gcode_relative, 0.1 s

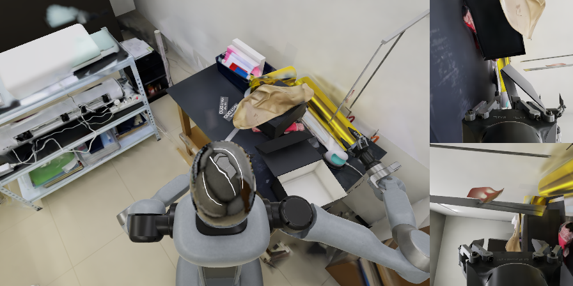R 409 -596 277, 94 34 0, 3 -9 -100, 90. L 402 -192 107, 33 -94 -11, -9 -15 98, 19. Camera -198 20 1214, 53 -2 -85, -4 -100 -1

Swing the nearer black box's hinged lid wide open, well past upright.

T1 G91 G1 X0.0 Y0.0 Z0.0 A0.0 B0.0 C0.0 S90.3
T2 G91 G1 X-1.0 Y7.7 Z4.3 A-0.3 B-0.1 C-0.4 S50.8
